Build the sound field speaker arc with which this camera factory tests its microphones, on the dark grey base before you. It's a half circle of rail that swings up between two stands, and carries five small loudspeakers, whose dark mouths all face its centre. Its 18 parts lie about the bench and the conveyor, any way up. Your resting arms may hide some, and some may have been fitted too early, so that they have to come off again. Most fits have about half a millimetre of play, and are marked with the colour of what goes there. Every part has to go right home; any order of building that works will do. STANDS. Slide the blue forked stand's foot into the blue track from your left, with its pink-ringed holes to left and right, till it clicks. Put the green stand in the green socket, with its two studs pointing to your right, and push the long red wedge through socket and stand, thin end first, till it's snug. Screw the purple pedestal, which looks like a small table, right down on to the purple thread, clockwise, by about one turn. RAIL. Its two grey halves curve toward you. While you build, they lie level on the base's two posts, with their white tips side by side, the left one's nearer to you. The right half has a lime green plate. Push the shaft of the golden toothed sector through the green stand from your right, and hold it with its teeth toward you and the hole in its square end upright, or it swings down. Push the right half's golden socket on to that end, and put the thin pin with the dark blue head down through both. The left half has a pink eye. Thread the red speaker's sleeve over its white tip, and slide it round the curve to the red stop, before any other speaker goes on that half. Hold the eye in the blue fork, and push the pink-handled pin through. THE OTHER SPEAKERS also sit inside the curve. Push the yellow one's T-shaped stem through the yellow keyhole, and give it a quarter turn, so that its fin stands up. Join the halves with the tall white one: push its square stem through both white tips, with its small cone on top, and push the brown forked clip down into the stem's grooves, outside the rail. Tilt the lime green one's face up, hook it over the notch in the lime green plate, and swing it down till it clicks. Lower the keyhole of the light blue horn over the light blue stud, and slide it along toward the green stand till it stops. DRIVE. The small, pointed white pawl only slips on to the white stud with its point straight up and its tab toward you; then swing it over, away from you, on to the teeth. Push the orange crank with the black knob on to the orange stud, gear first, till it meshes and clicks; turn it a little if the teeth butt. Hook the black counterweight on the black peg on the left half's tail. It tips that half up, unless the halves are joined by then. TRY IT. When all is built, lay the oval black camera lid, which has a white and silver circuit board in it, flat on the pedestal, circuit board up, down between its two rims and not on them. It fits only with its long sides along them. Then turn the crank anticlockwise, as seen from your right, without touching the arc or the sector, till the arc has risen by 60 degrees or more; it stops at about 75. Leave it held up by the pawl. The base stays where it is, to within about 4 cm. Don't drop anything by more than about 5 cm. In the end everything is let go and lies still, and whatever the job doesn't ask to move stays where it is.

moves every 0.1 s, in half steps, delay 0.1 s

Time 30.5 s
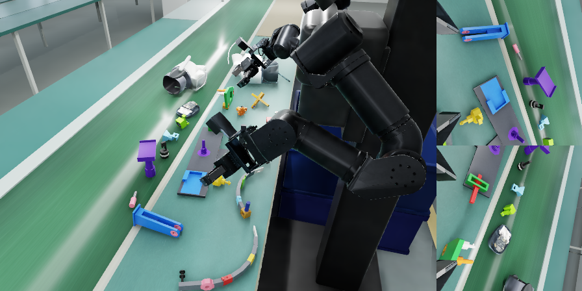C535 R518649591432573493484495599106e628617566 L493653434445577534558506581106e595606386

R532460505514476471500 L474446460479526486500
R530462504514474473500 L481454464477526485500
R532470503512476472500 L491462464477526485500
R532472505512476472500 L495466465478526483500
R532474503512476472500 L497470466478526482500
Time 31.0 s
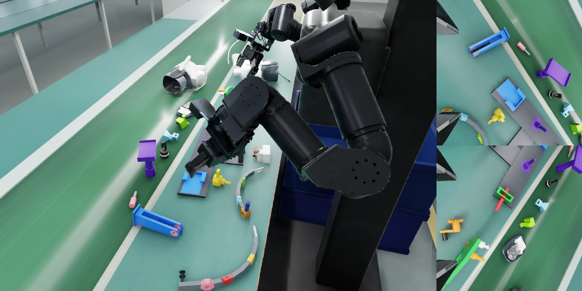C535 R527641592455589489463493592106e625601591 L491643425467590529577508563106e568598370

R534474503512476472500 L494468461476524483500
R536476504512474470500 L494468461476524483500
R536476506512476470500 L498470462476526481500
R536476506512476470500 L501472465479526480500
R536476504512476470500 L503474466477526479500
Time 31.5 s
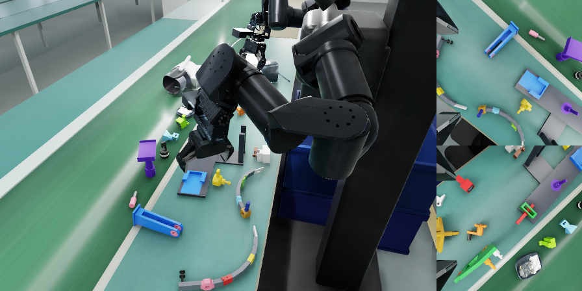C535 R536635592481598490443497582106e618583607 L491635418488598517591503542106e549574360

R522486504509486484500 L504488478485514488500
R508494502504496495500 L504500493495504496500
L503504497
hold
hold
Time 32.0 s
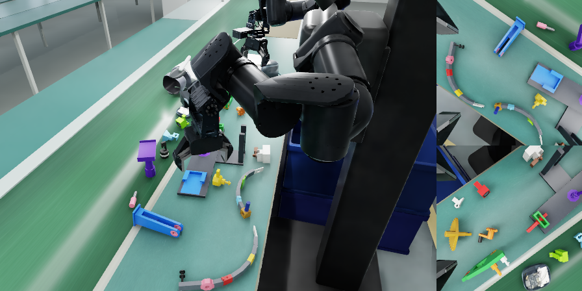C535 R540632592492599493436500577106e614573611 L491632414496599510594500534106e544564359

hold
hold
R489514495500494500460
R478526488499488502460
R465538482498482501460
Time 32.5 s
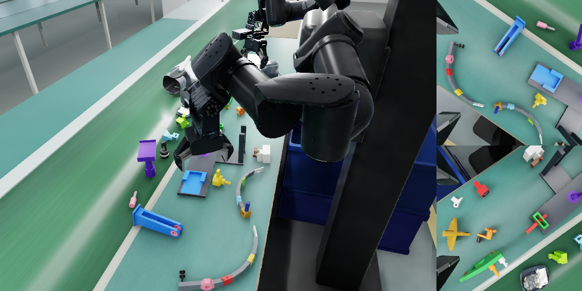C535 R538634591492599493434500575089e613573612 L492633414496599510594500534106e544565359

R460546481498480501460
R455546483499480502470
R455546481498480501481
R448552477497476503494
R441560473497472503500
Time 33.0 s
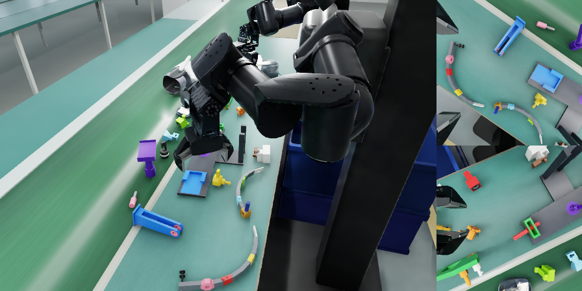C535 R529646586493599490421501562037e604576612 L492633414496599510594500534106e544565359

R432574462495468503500
R422584458495464503500
R423588456495462503500
R427586457495464503500
R437574464496470501500
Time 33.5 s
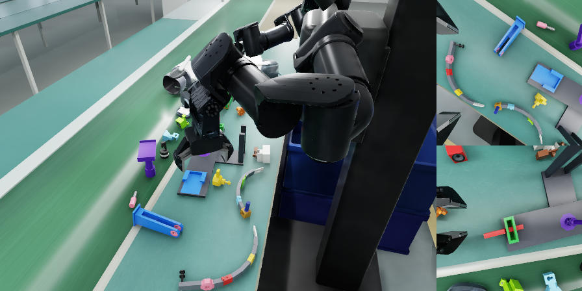C535 R512666577494599485406500535036e592590607 L492633414496599510594500534106e544565359

R446564469496476501500
R458546478498482501500
R469536483499486502500
R484518491500492500500
R495506496
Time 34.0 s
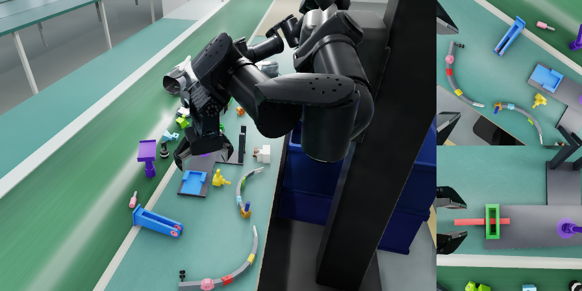C535 R502678572496598482402499517036e583599601 L492633414496599510594500534106e544565359

hold
hold
hold
R498526493
R495548488
R500556485
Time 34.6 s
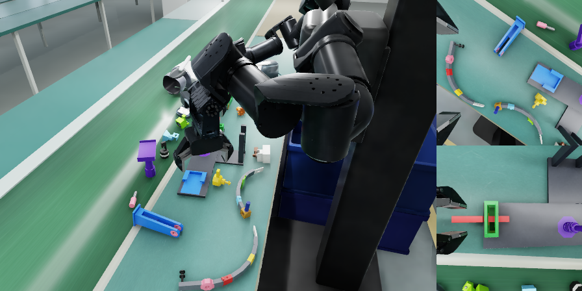C535 R500681571496598482401499517036e581600600 L492633414496599510594500534106e544565359

R501550488
R503538490
R502528492
R502520494
R501516496
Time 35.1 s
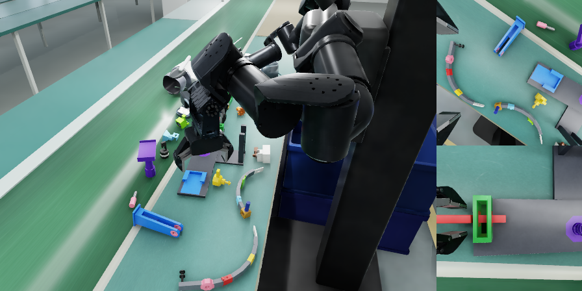C535 R500690569496598482401500517036e579604596 L492633414496599510594500534106e544565359

R503508497
R503504497
R502502499
hold
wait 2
R501502498500502500463
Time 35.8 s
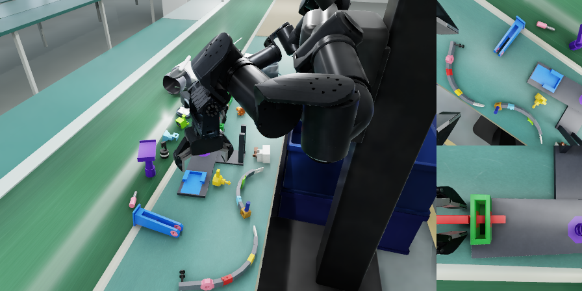C535 R500692569497598481401500517036e579605596 L492633414496599510594500534106e544565359

R501502498500502500463
R501500498500500500476
R500500500500500500489
R500500500500500500489
R500500500500500500489
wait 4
R501500504
R502500509
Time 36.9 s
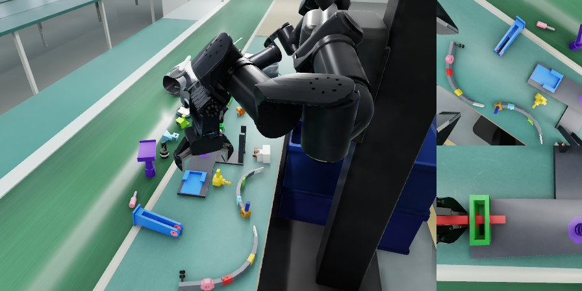C535 R500692569496598482401500517012e579605596 L492633414496599510594500534106e544565359

R502502515
R503502519
R503500518
R502500515
R502500515
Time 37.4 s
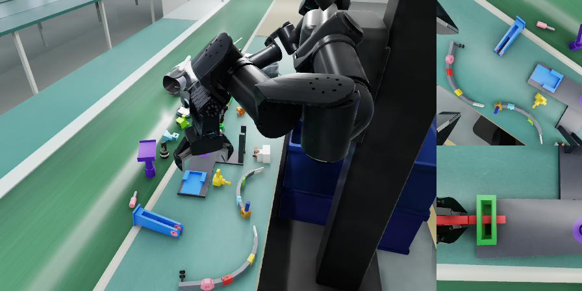C535 R501692571497598481401500517012e580604596 L492633414496599510594500534106e544565359

R503500518
R503500519
R503502519
R503502518
R503500518
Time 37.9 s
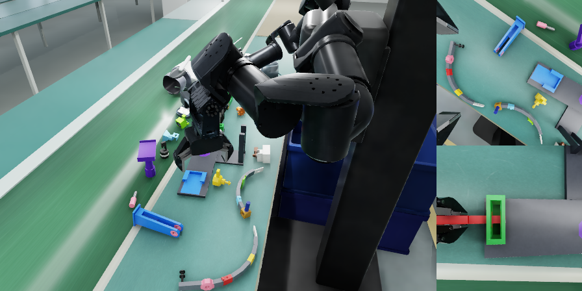C535 R501692574497598481401500517012e581604597 L492633414496599510594500534106e544565359

R503500518
R503500518
R503500518
R503500518
R503502519
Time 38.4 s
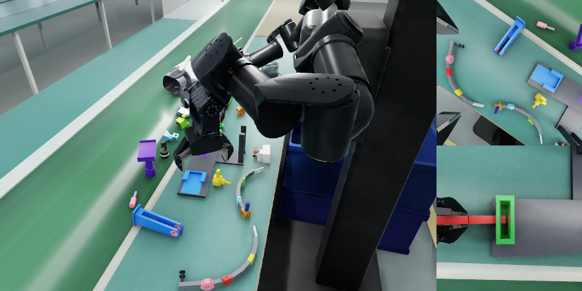C535 R502692578496598481401500517012e581603598 L492633414496599510594500534106e544565359

R503502519
R503500518
R503500518
R503500518
R503500513
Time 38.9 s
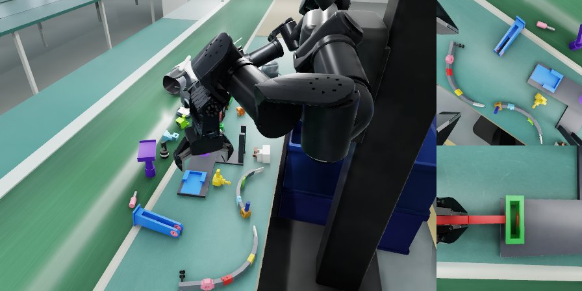C535 R503692581497598481401500517012e582602599 L492633414496599510594500534106e544565359

R500500508
hold
hold
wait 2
R499482502
R499464502
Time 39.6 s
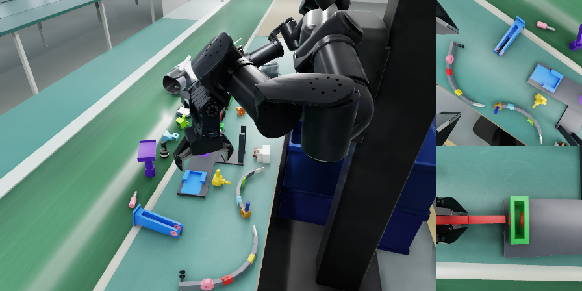C535 R503692582497598481401500517012e583601600 L492633414496599510594500534106e544565359

R516456500499504502490
R536458497500506500490
R578476497501510498490
R605492494500514500490
R629508498501516498490
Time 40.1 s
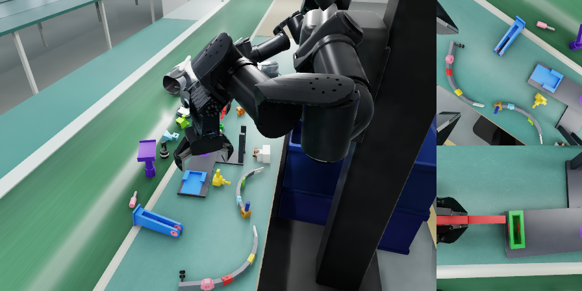C535 R511683582494598481403498524012e591594605 L492633414496599510594500534106e544565359

R635512500499516496490
R627512521500516494490
R617508541502518494490
R593516546503516497490
R576526540501514496490
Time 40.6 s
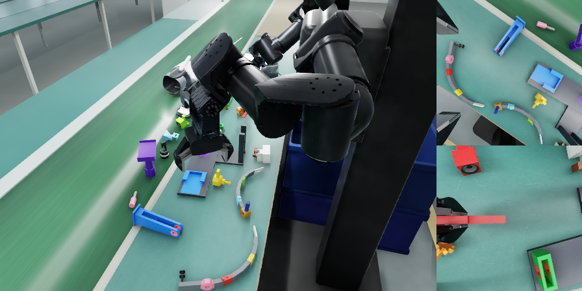C535 R538684586490598482408498539012e607579611 L492633414496599510594500534106e544565359

R556528530501512496490
R540524528503508497490
R520514512
R509506505
hold
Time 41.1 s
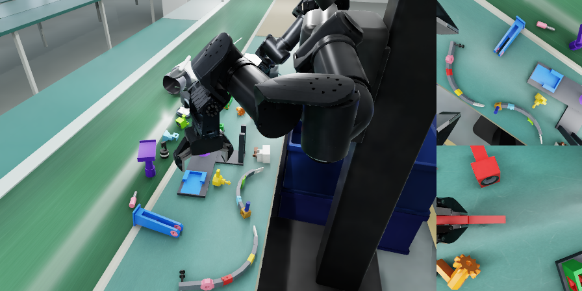C535 R548689592491598484411499546012e609572613 L492633414496599510594500534106e544565359

hold
R502506499
R502512499
R502514499
R502514499
R501512498
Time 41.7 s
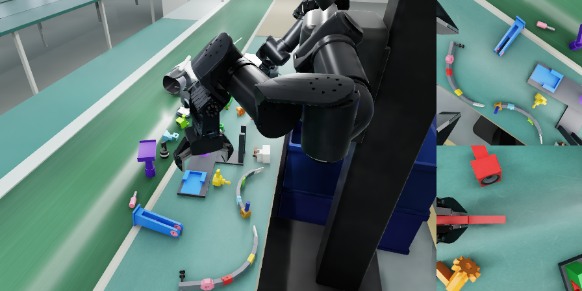C535 R548691592491598484411499546012e610574612 L492633414496599510594500534106e544565359

R501512498
R499510498
R499510498
R499506498
hold
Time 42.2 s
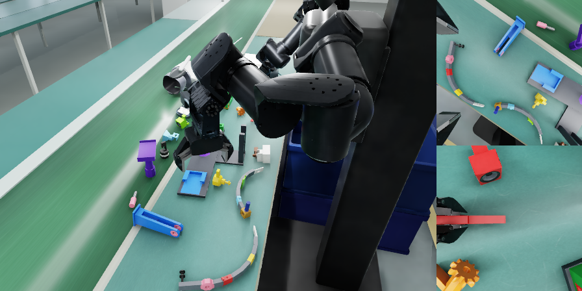C535 R548694592491598484411499546012e610577611 L492633414496599510594500534106e544565359

hold
hold
R499500498498500499514
R501500498498500499510
R500500500500500500508
hold
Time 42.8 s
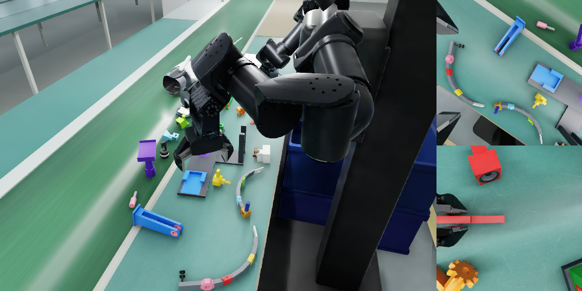C535 R548694592491598483411500546020e610577611 L492633414496599510594500534106e544565359

hold
hold
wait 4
R503476505500500500515
R504450509500500500515
R498426522504498499510
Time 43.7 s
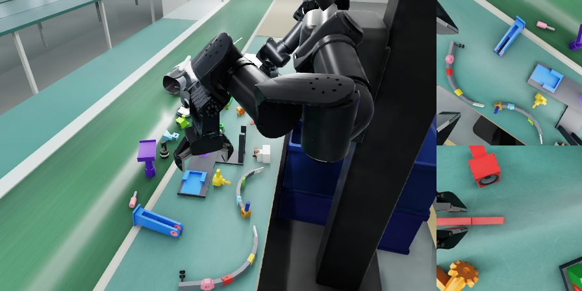C535 R549691592491598482411500546029e609574612 L492633414496599510594500534106e544565359

R494418528509496498500
R473408544521492493500
R453402558530490490500
R433402554529490493500
R435408548528490495500
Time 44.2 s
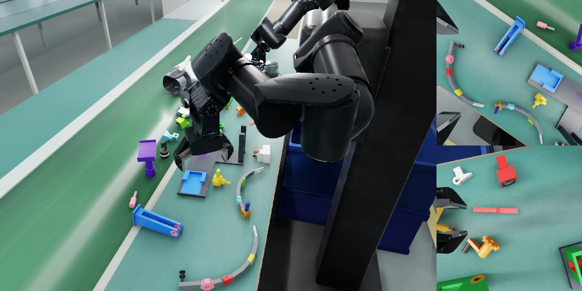C535 R544670602499600497409500542034e605559615 L492633414496599510594500534106e544565359

R441428542524492494500
R445444535522492496500
R452472530520494495500
R454488531518496495500
R448512538521494493500
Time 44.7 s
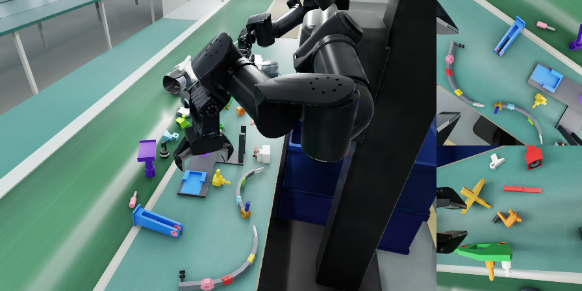C535 R532655613506598521406499533034e605573613 L492633414496599510594500534106e544565359

R438520551527492493500
R439528548527492491500
R440528546525492490500
R453522535519494493500
R464516525514496495500
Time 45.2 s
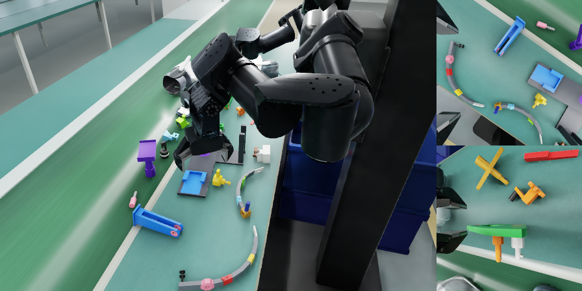C535 R520661625511589544403500526034e595590608 L492633414496599510594500534106e544565359

R482508514507498498500
R493504502e489496501
hold
R499496504
R499498504
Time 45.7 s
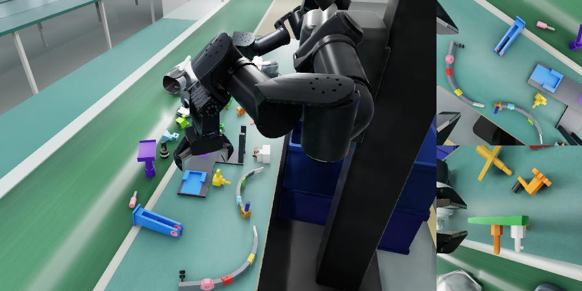C535 R516663628512587548403500524034e590592607 L492633414496599510594500534106e544565359

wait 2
R503518511
R506536522
R510548524
R511550522
R510544517
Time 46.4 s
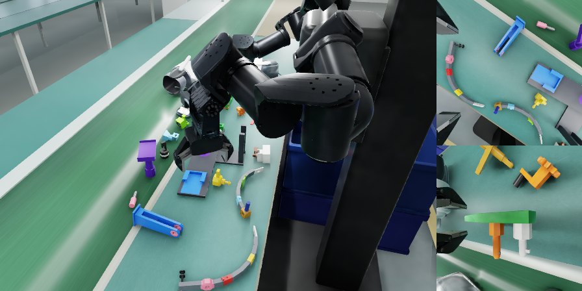C535 R517669632511587548403499524034e590593606 L492633414496599510594500534106e544565359

R508536515
R506526510
R507520506
R505516504
R504514501
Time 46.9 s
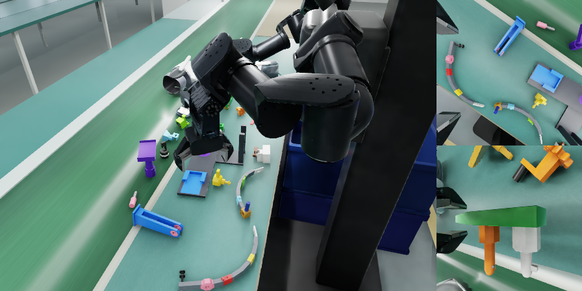C535 R518675636512587548403500525034e590595605 L492633414496599510594500534106e544565359

R502510499
R501506496
R501504496
R501504496
R501504496
hold
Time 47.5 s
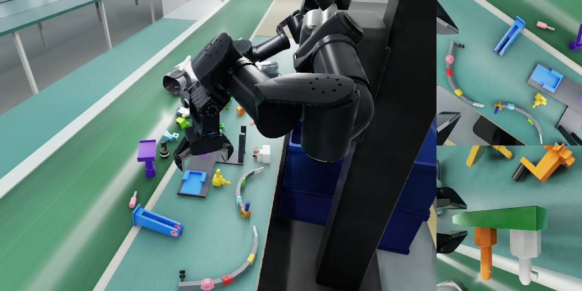C535 R518676636512587548403500524034e589596604 L492633414496599510594500534106e544565359

hold
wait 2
R500500500502500501465
R500500500502500501465
R500500500500500500477
R500500500500500500489
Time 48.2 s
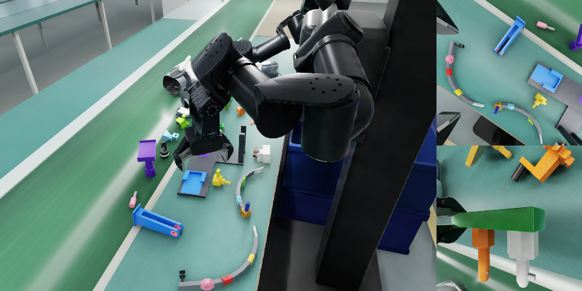C535 R518676636512587548403500524012e590596605 L492633414496599510594500534106e544565359

R500500500500500500489
R500500500500500500489
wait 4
R500476500
R500452500
R494452484494510513490
R489468464487518523490
R489488435480526534490
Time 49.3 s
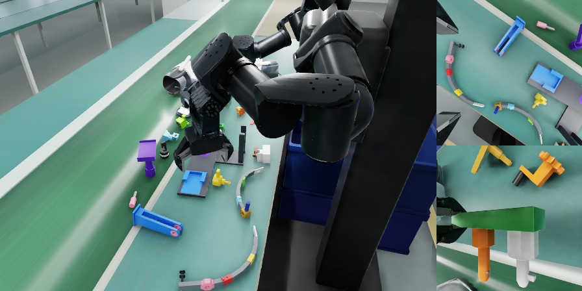C535 R518670633510589544404496529012e592594606 L492633414496599510594500534106e544565359

R490494423476532541490
R490498414474532543490
R491500412472532540490
R491500412472532540490
R491500412472534542490
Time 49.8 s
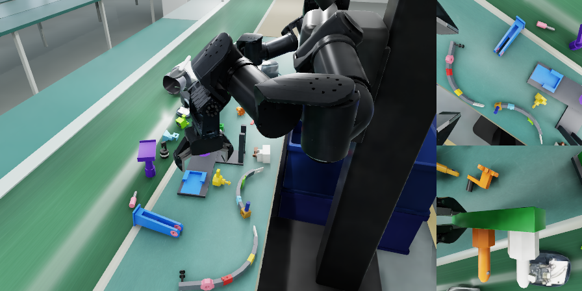C535 R515669613486596524422475557012e600599601 L492633414496599510594500534106e544565359

R493500413472534542490
R493502411472534542490
R495502412472536542490
R495502412470536541490
R495500414468536541490
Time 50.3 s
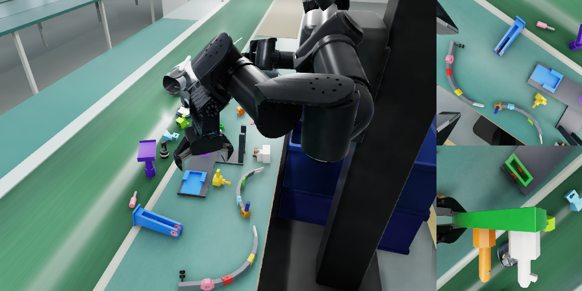C535 R511669591455589511455467583012e613615580 L492633414496599510594500534106e544565359

R494498415470536541490
R496500416470536541490
R499502415470536541490
R501502421471536538490e549484368
R502504424471534536490e548472408
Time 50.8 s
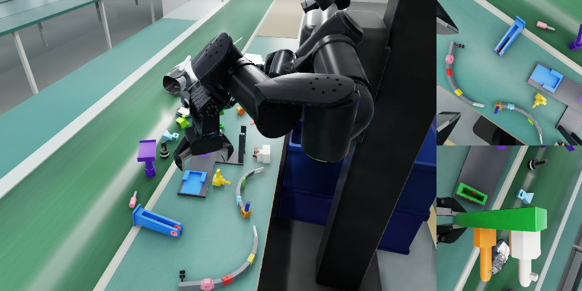C535 R508668570427568508493481598012e626623542 L492633414496599510594500534106e544565359

R503508445479526530490
R504518455481522524490
R503520474487516517490e523486500
R503518482490510512490e516492511
R502510494496504505490
